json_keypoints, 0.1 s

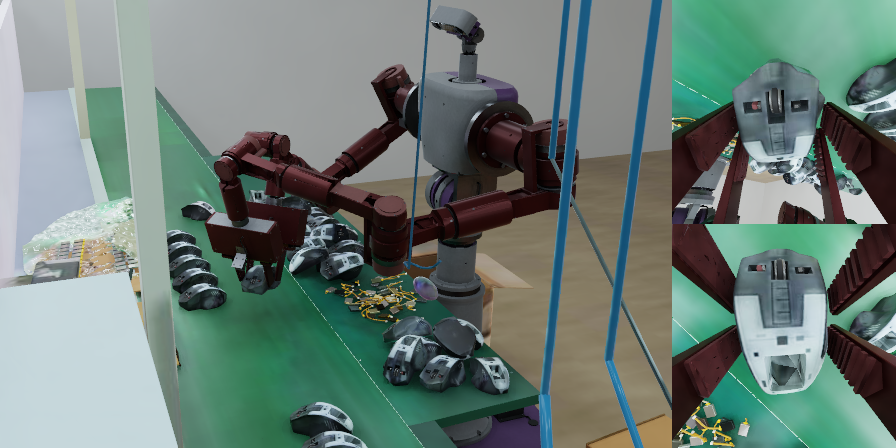R 533 51 107, 24 24 -94, 72 -69 0, 67. L 559 76 110, -23 -22 -95, 70 -71 -1, 66. Camera 947 1676 836, -32 -88 -34, -94 34 0
{"right": {"points": [504.1, 21.3, 219.5, 501.2, 80.8, 106.5, 564.0, 20.2, 106.7]}, "left": {"points": [586.9, 102.9, 223.1, 589.2, 45.4, 109.3, 528.5, 106.9, 109.9]}}

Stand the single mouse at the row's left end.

{"right": {"points": [503.9, 21.0, 219.6, 502.3, 79.5, 106.7, 562.6, 21.4, 106.8]}, "left": {"points": [586.9, 102.9, 223.3, 588.9, 45.5, 109.5, 528.5, 106.7, 110.0]}}
